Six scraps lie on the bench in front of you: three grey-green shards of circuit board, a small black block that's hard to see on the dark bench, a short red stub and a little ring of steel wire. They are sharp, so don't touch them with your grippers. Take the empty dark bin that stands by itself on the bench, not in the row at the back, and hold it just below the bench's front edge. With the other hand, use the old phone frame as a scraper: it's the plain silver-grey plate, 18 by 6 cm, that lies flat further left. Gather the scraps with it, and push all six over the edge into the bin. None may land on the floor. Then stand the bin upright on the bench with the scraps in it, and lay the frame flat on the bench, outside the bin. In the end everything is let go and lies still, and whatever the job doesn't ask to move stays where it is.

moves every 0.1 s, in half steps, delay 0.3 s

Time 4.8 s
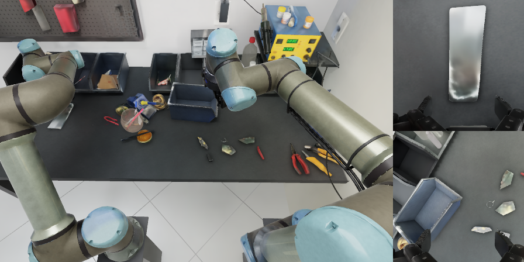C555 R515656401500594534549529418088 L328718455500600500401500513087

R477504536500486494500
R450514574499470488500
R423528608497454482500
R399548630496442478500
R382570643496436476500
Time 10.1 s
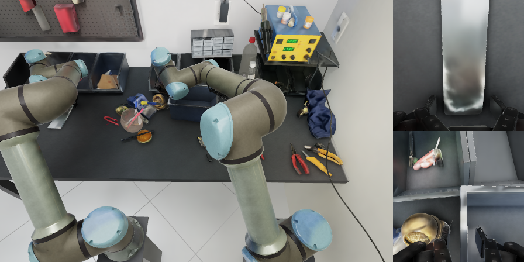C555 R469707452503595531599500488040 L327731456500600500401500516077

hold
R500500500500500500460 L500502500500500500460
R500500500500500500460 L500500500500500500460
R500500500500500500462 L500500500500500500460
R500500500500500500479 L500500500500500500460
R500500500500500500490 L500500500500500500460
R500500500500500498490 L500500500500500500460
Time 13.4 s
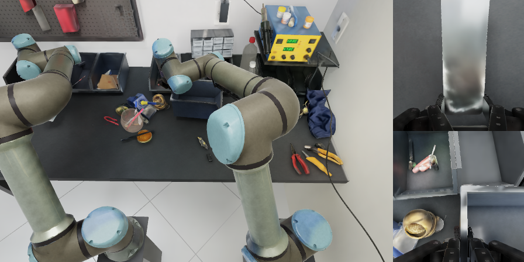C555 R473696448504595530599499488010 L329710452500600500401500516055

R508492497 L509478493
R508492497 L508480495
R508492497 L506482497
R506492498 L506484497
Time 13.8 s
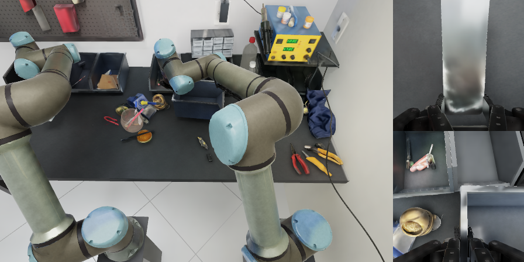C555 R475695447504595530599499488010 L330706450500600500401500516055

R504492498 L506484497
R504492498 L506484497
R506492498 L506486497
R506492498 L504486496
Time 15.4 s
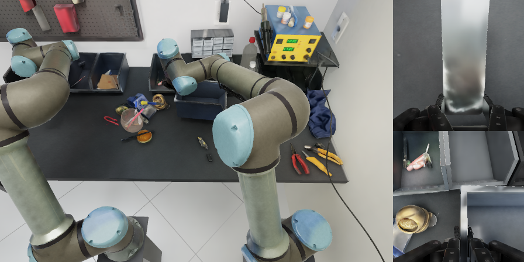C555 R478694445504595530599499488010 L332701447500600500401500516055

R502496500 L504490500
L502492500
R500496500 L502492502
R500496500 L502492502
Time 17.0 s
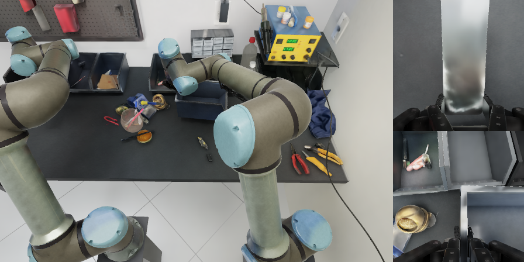C555 R479693445504595530599500487010 L333700447500600500401500516055

R536488473496528506490
R543486467493534507490
R547484460493538507490
R554482454493542509490
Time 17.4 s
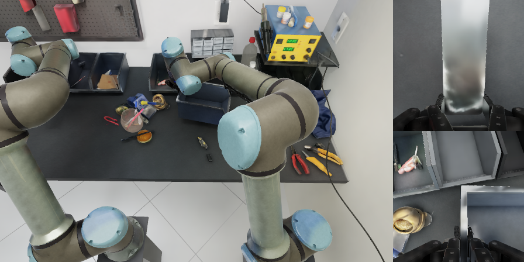C555 R484691441505596528597503474010 L333700447500600500401500516055

R556484448491546507490
R561484443491550509490
R563484437491554509490
R566484429491558509490
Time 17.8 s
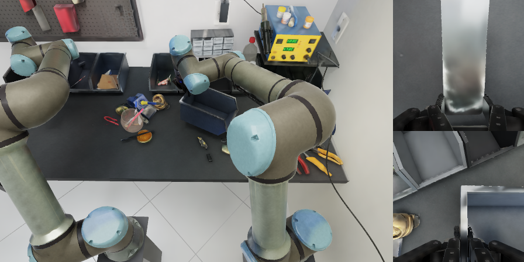C555 R493688433506597522586506450010 L333700447500600500401500516055

R568484425491560507490
R569486419491562507490
R569488415492564505490
R566492409490568505490
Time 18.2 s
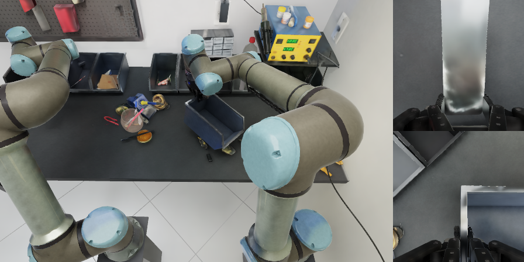C555 R505685421507599514563507422010 L333700447500600500401500516055

R564496407490570503490
R562498403492570503490
R560500401492570503490
R558502398490572501490
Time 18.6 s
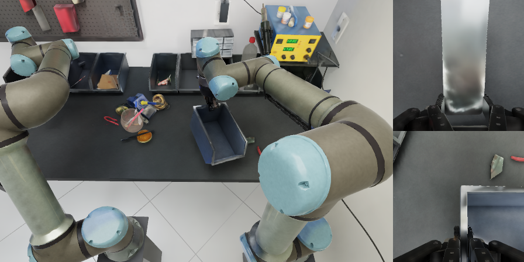C555 R517683405508600505525503403010 L333700447500600500401500516055

R555506396490572501490
R551508396490572499490
R547512395490570497490
R545514397490570495490
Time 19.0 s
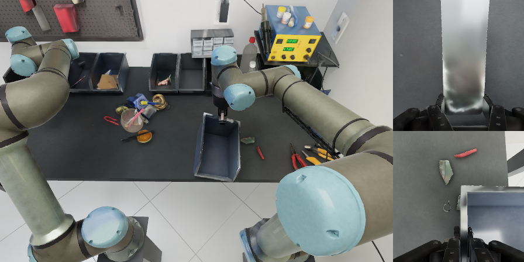C555 R528683386508600496479497402010 L333700447500600500401500516055

R540516399490566495490
R534518402490566495490
R530520404489564493490
R526522408491562493490
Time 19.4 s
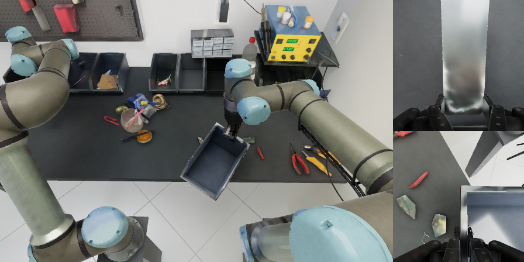C555 R537685367506599487439494421010 L333700447500600500401500516055

R523522412491558491490
R519524419491554493490
R516524425491550491490
R514522431491546493490
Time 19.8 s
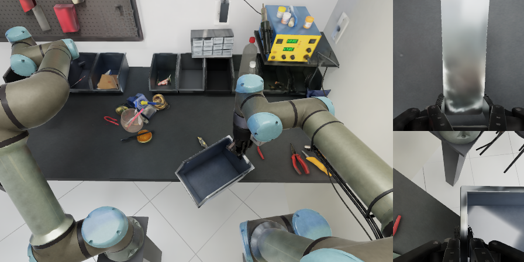C555 R542689350503598480413493451010 L333700447500600500401500516055

R511520437493542491490
R509520445493538493490
R506518450495534494490
R505516458494528496490
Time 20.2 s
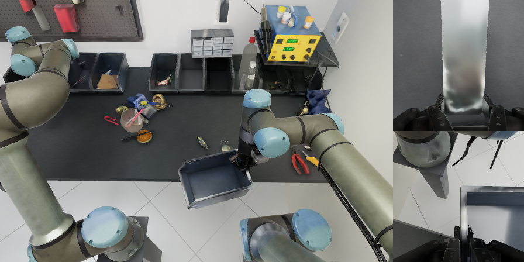C555 R545693337501596473402496480010 L333700447500600500401500516055

R505512468494522496490
R502510476494516496490
R501506486496510498490
R499504492
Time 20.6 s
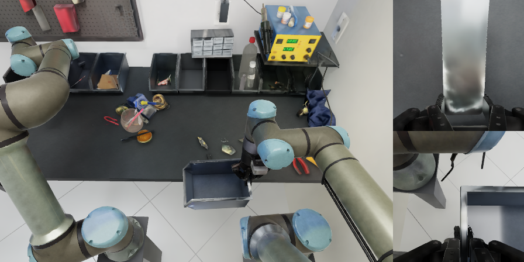C555 R546696329499596470400499499010 L333700447500600500401500516055

hold
hold
hold
hold
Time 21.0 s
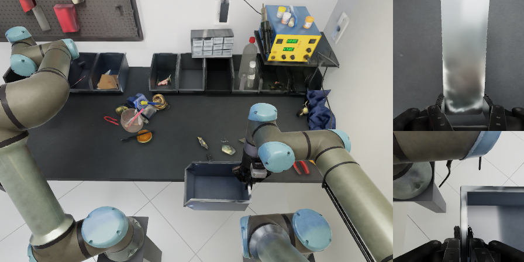C555 R546697328499595469400500503010 L333700447500600500401500516055

L502500500500502500490
L514498503500506500490
L530494506500516500490
L548492508498524500490
L563488509498532500490
L579486511500538500490
L594484510500546500490
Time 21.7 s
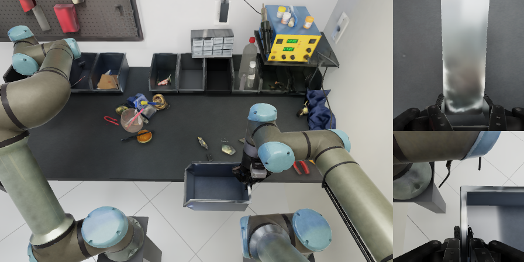C555 R546697327499595469400500503010 L337699448500600500403500524055

L604482508500554500490
L616480505500560500490
L625480498500564500490
L633480495500570500490
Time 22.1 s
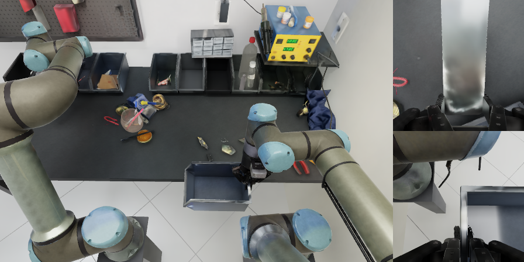C555 R546697327499595469400500503010 L353695450500600500413500550055

L637478489500574500490
L642478482500578502490
L645480472500580502490
L647482464500584500490
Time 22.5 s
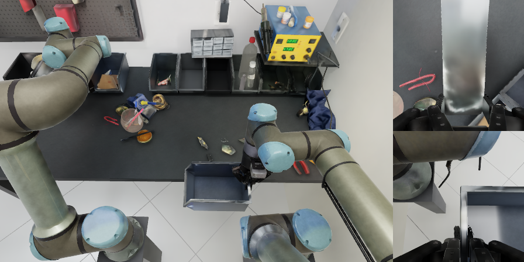C555 R546697327499595469400500503010 L377691450500600500443500582055

L646484458500586500490
L645486450500588500490
L639488441500590502490
L632490435498590500490
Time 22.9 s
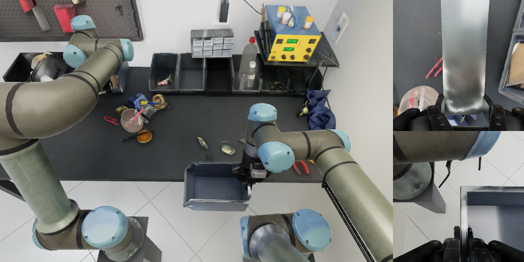C555 R546697327499595469400500503010 L401688445499600500485500599055

L626492428498590500490
L619496423500590500490
L613498419500590500490
L603500416500588502490
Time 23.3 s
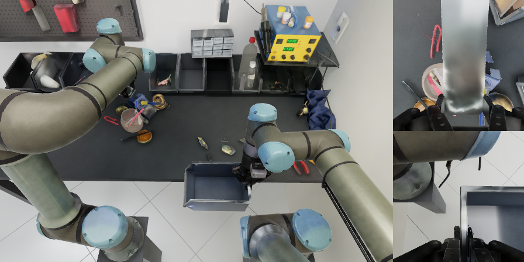C555 R546697327499595469400500503010 L429685432499600500548500588055

L593502415498586502490
L583506413500584502490
L573508416500580500490
L565510417500576500490
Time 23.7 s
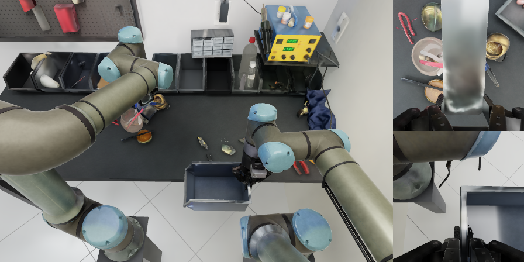C555 R546697327499595469400500503010 L449685417499600500588501548055

L557510422498572500490
L550512426498568502490
L542512431500564500490
L535512435500558502490
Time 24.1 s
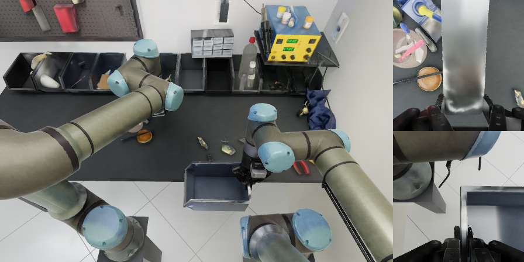C555 R546697327499595469400500503010 L460686404499600501600501506055

L529512444500552500490
L524512450500546502490
L515512459500538500490
L513508467500530500490
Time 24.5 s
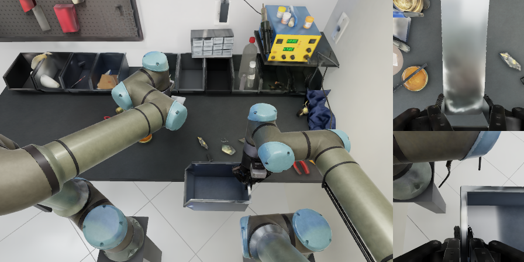C555 R546697327499595469400500503010 L469688390499600501593501463055

L508506477498522500490
L505504484498514500490
L501504492
L500504496
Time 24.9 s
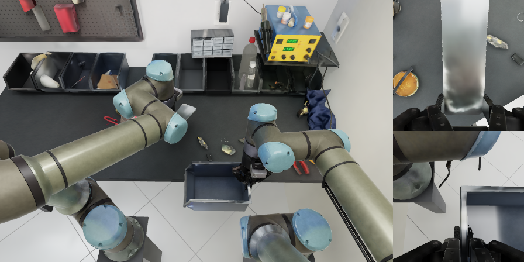C555 R546697327499595469400500503010 L471689384499600501584501446055

hold
hold
hold
hold
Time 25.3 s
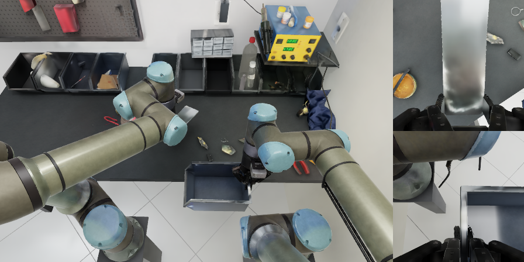C555 R546697327499595469400500503010 L472689383499600501581501442055

R500504496 L502514498500496502490
R501510492 L504524496500494502490
R501514490 L506532497500492500490
R501514492 L506532497500492500490
R501514492 L508532497500492500490
R499514490 L508532495500492500490
R499514490 L506532497500492500490
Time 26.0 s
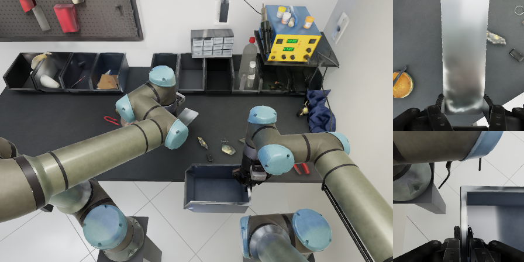C555 R546699326499595469400500503010 L473694382499600501584501446055

R499512492 L506528497500492500490
R500518496 L506526497500492502490
R500526498 L506528497500492500490
R500532500 L506532497500492500490
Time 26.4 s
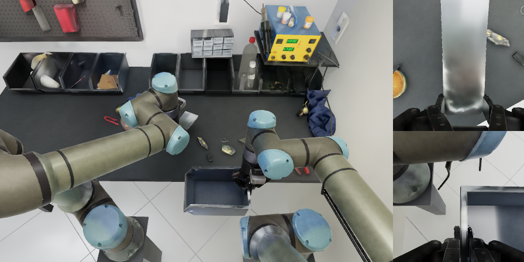C555 R546702324499595469400500503010 L474700381499600500587501450055

R500532500 L506532497500492500490
R500532502 L508532495500492502490
R500532500 L508532495498492502490
R500532500 L508532495498492500490
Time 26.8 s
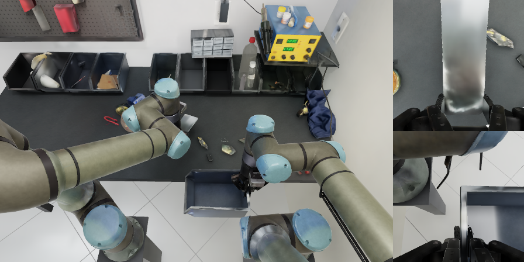C555 R546706324499595469400500503010 L475704381499600500589501454055

R500526500 L506526497
R500526502 L506528497500494500490
R500528502 L506528497500494500490
R500532500 L506532495500492500490
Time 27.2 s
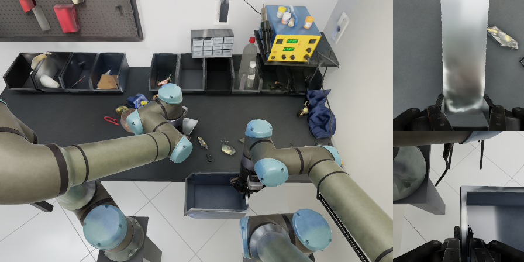C555 R546712324499595469400500503010 L477711380499600499591501459055

R500532500 L506532497500492500490
R500530500 L508532495500492502490
R500530500 L508532497500492502490
R500532500 L506532497500492500490
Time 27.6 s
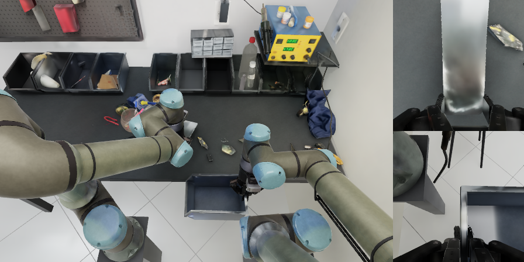C555 R546718324499595469400500503010 L478716379499600500593501463055

R500528500 L504528496500492500490
R500528500 L502518496
R500528502 L502512498
R500532500 L500510500
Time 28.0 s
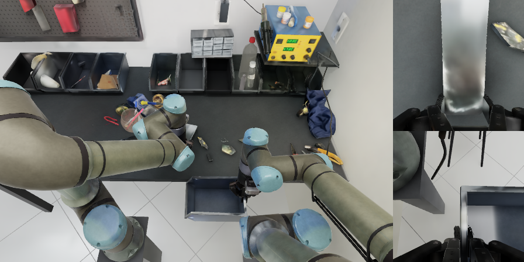C555 R546723324499595469400500503010 L479721379499600499595501467055

R500532500 L500510500
R500532500 L502508500
R500532502 L502510500
R500532500 L502510500
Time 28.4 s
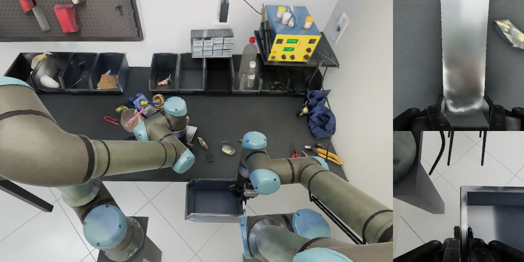C555 R546728324499595469400500503010 L479723378498600499595501469055

R500526500 L500508500500498500490
R500526500 L500506500
R500526502 L498506500
R500532500 L498508500
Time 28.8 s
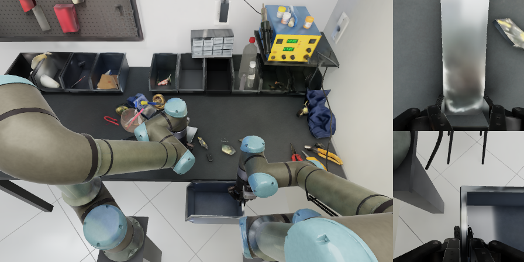C555 R546734324499595469400500503010 L480725378498600499595501469055

R500532500 L500508500
R500532500 L500508500
R500532500 L500506500
R500532500 L498506500
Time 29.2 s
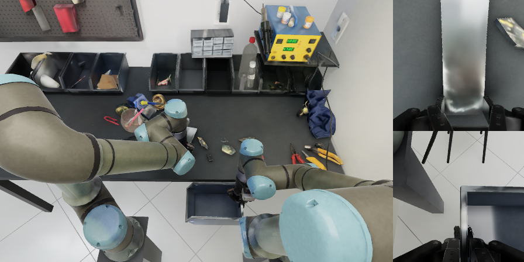C555 R546740324499595469400500503010 L480726378499600499595501470055

R500526500 L498506500
R503522508 L500512500
R507520517 L500516500
R507518517 L500516500
